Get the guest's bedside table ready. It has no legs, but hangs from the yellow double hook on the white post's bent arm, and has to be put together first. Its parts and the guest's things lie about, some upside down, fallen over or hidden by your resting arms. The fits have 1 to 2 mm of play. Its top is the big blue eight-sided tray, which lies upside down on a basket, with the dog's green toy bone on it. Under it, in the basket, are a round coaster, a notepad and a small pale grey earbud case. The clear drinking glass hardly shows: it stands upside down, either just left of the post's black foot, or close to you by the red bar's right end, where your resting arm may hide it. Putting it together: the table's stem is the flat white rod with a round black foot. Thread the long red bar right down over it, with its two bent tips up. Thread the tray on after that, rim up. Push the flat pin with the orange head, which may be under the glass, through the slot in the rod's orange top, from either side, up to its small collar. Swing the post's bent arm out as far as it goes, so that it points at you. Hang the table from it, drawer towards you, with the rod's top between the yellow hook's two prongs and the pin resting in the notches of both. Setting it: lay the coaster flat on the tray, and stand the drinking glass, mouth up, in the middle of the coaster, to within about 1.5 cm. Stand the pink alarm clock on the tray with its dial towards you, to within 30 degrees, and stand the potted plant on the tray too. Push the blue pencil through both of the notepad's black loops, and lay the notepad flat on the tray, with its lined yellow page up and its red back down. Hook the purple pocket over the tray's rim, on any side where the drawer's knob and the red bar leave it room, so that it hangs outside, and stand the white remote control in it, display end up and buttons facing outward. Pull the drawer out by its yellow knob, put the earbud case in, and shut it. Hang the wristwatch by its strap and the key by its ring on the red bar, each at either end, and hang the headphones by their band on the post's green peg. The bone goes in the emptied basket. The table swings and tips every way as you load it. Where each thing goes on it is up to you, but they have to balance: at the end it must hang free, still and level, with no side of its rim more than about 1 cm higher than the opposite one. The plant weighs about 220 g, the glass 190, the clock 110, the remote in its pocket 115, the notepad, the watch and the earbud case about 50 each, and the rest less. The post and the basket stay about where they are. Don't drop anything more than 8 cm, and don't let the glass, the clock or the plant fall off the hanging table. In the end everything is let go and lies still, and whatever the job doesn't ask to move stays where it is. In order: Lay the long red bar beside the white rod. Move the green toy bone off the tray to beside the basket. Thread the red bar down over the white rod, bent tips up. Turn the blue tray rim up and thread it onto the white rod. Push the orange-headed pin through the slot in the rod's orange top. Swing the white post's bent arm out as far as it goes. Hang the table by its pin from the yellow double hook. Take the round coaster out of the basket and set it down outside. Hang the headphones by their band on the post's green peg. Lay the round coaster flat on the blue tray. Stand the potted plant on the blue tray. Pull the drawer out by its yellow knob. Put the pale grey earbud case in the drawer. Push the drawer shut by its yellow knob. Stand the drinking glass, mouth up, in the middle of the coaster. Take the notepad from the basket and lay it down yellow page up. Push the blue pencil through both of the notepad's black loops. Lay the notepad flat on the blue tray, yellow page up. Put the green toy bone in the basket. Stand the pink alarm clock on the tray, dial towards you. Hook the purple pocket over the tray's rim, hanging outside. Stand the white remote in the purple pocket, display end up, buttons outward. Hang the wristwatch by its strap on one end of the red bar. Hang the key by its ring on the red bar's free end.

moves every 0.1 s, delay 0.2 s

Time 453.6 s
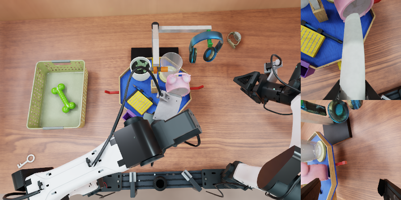C572 R580678321442564550566573484065 L508656281515588545595500469021

R515515532507488477519 L494496506506515513490
R517516537509487475509 L497501506507529521490
R519517538509487474500 L499503506508539527490
R519517537508486473500 L499504506509548531490
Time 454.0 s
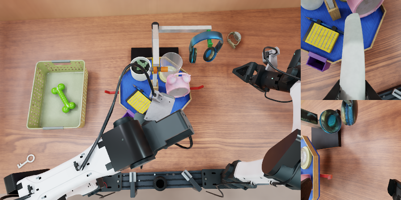C572 R583681330447569549577563495084 L505653281514587547592506462021

R519517538508486473500 L499504506510553534490
R519517539509486473500 L499504506510555536490
R520517539509486473500 L499504505510556536490
R520517538508487473500 L499504505510556536490
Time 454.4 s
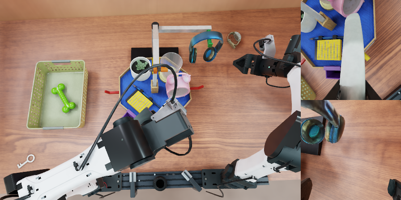C572 R589685344458576550590541514084 L505652281514587547556533424021

R520516539508487473500 L500504505510556536490
R519516539508487472500 L500504505509549532490
R520516539508486472500 L500504505508543528490
R519516539508486473500 L491509508503532526490
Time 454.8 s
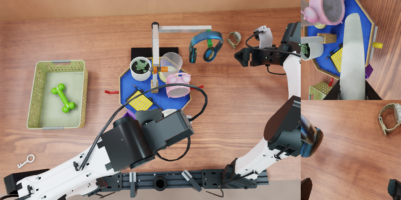C572 R595689357469579553594517530084 L505652281513587548498548412021

R520516539508487473500 L481513511500522526490
R517520539507488474500 L477515513498515525490
R514523539506489476500 L479516513497513523490
R511522532504491480500 L485516512497510520490
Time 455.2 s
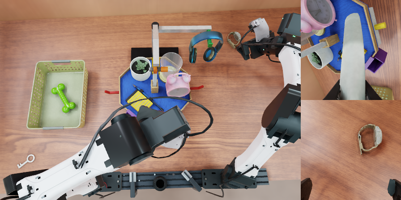C572 R600693370480579558589491544084 L499653283506589546466545417021

R506528528502495486500 L484516512497509520490
R502530527501497490500 L483516512496508520490
R499531525500499493500 L482516512496508519490
R498524516499500495500 L481517512496508520490
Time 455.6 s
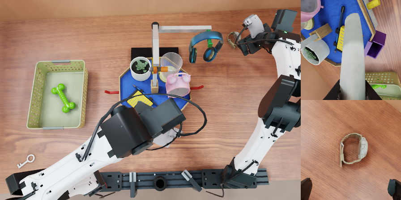C572 R603699379485579560584478550084 L494655285496590543454537419021

R499513508499501496500 L481517511496508520490
R501504506501501496500 L481519510495507520490
R501501506501501496500 L486518507496506517490
R501502504500501496500 L487519506496505516490
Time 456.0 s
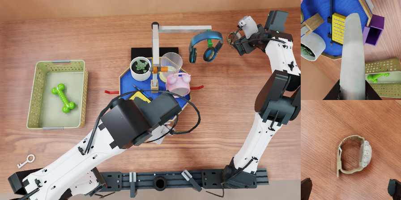C572 R602705383486580559582476552084 L489657289487590542444528422021

R501503504500502497500 L487518505496504515490
R500504503 L486518506495504515490
R500505502 L487518506495504515490
R500504500 L487518505495504515490
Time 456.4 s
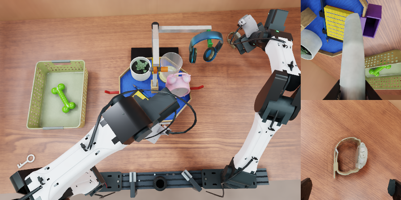C572 R602705384488579560582474551084 L486658290482589542440523424021

R500502500 L487518505495504515490
L488517504496503514490
L491516503496502512490
L493515502496502511490
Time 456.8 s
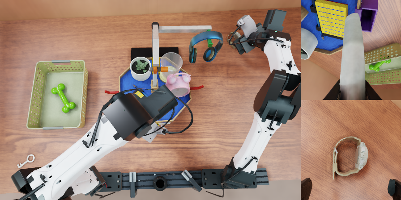C572 R602706384490580559582473551084 L483659291477588541436518425021

L494515502496501509490
L495515502496501509490
L495514502497501509490
L496511501497500507490
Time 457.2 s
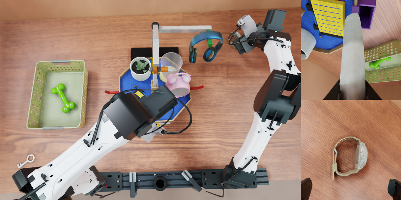C572 R602706384490580559582473550084 L482660292475588540435515426021

L497505501499500504490
L499502500
hold
hold
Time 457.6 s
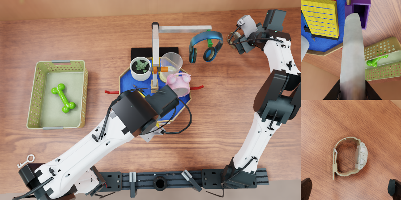C572 R602706384490580559582473550084 L482663292470587538434510426021

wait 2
L500503500499500501490
L499506499498501502490
L499508499497501503490
L499508499497501503490
L500505499
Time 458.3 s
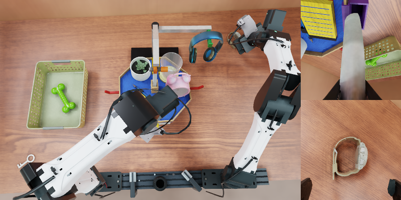C572 R602706384490580559582473550084 L481664292468587537434508426021

L500502500
hold
hold
L501502500
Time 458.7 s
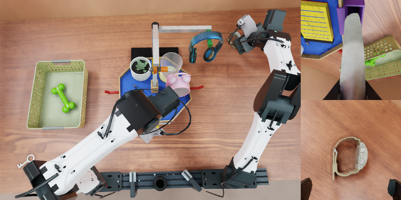C572 R602706384490580559582473550084 L481666291466587536433504426021

L501504501498500500490
L502505502497500501490
L502506502497500501490
L503506502
L503505501498500500490
L503506500
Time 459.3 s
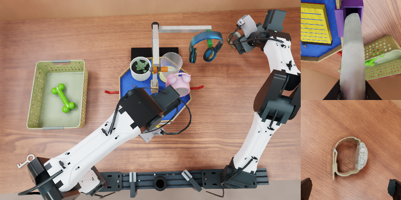C572 R602706384490580559582473550084 L481667292464587534433501426021

L503507501
L503508500
L503508500
L503509500
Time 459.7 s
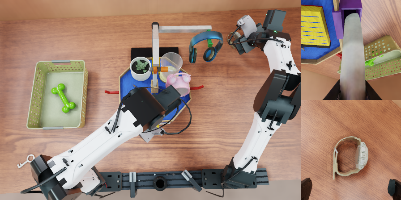C572 R602706384489580559582474550084 L481669292462587533433499426021

L503508500
L502505500
L502503500
L502501500
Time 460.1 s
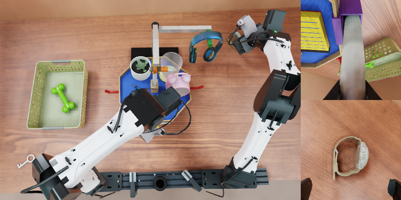C572 R602706384489580559582474550084 L481672292462586532433498426021

L503501500
L503500500
L503500500
L502500500
hold
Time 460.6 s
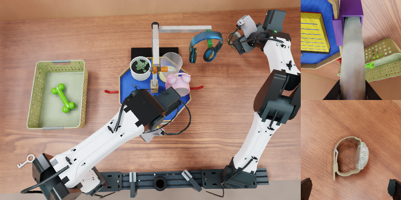C572 R602706384489580559582474550084 L481672292462587533433498426021

hold
hold
hold
hold
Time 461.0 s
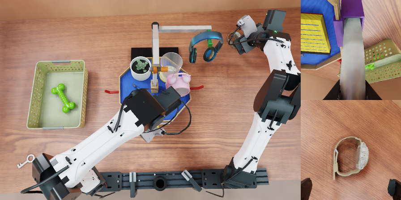C572 R602706384489580559582474550084 L481672292463587532433499426021

L500502500
L500505500
L499506499
L499506499
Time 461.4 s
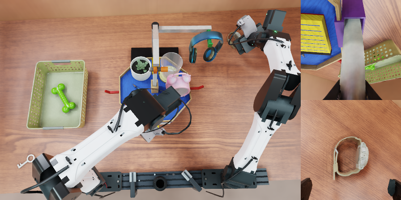C572 R602706384489580559582474550084 L482673293463587532433499426021

L499506499
L499505499
L499505499
L499506499
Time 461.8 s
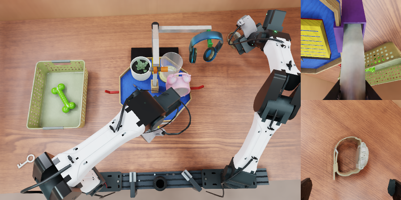C572 R602706384489580559582474550084 L482675293463587532433499426021

L499505499
L499505499
L499505499
L499504499
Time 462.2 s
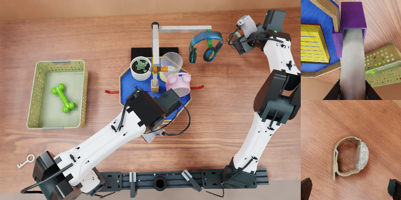C572 R602706384489580559582474550084 L482678293463587532433499426021

L499505499
L499506499
L499505499
L500504500
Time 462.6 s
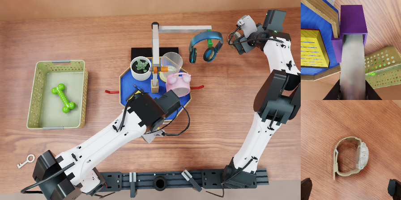C572 R602706384489580559582474550084 L482680293463587532433499426021

L501504501
L501503501
hold
hold
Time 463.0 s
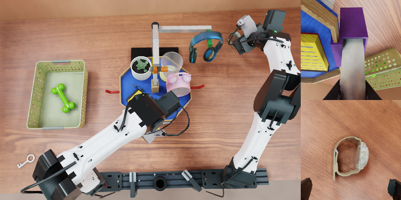C572 R602706384489580559582474550084 L482682293464587532433500426021

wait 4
R498510508 L500500501499500500530
R496519515500501500500 L500500501499500500530
R494528521500502500500 L500500500499500500522
R495534524499503500500
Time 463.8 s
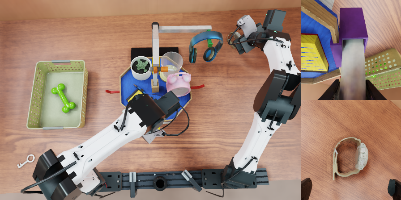C572 R602707385489579560582473550084 L482682293463587532433499426048

R499524518499504500500
R503517517500504499500 L501491500
R506511518502504498500 L501484500
R506511518502503498500 L503480501
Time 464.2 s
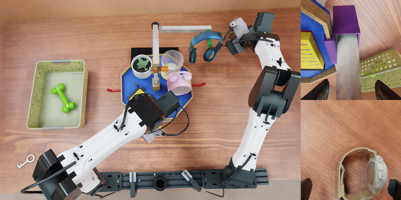C572 R598716389488580558582476551084 L482682293463587532433499426049

R505511512500503498500 L504481502
R504509508500503498500 L503484502
R505504507500503498500 L503486502
R505503506500502498500 L502488502
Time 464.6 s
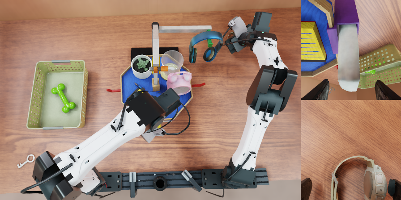C572 R598718392488580559583475550084 L482676293463587532433499426049

R506503506 L502489501
R505504505 L502489501
R504505503 L503488501
R503505501 L503491502
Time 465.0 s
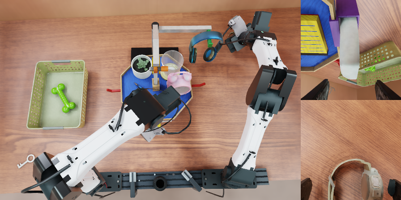C572 R599718394490579560583473549084 L482673293463587532433499426049

R502502500 L503494502
R501500500 L502497501
L501497501
L502497501
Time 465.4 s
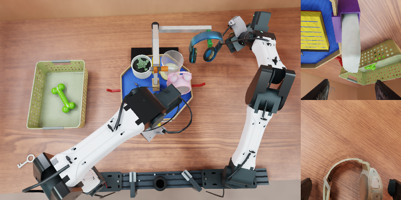C572 R600719394491580560583473549084 L482671293464588532433499426049

L502497501
L501498500
hold
hold
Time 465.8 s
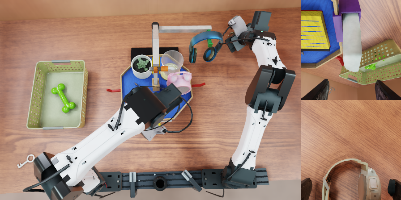C572 R600719394491580560583473549084 L483671293464588532433499426049

hold
R500500500500500500460 L486500505500493499500
R500500500500500500460 L471500509500485498500
R500500500500500500460 L474500507500487498500
R500499500501500500460 L472500505501486498500
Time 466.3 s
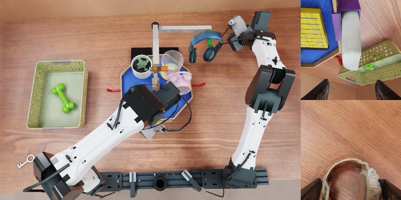C572 R600719394491580560583473549058 L480671295463588530436499423049

R500499500501500500460 L467500505501484497500
R500500500500500500460 L469500504501485497500
R500494499 L467501503501484497500
R500488500 L465502504501482496500
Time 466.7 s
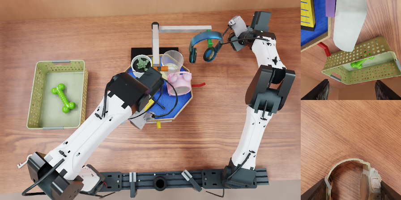C572 R600719394491580559583473549052 L470671299460589523451500413049

R500486500 L469503503501485497500
R500478501 L469503503501484497500
R500469502 L467503505501483496500
R500468504503500500490 L471502504502485497500
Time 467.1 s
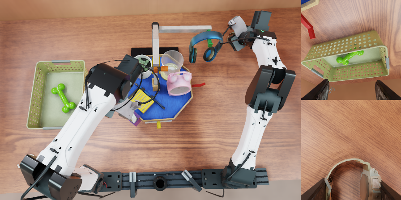C572 R600719393490581557583475549052 L458671301458590514470500405049

R498462493504500500490 L473502506502486497500
R494458480502500501490 L473502508503486497500
R493456474 L474501509503486497500
R492452471502499502490 L486501507505484497500
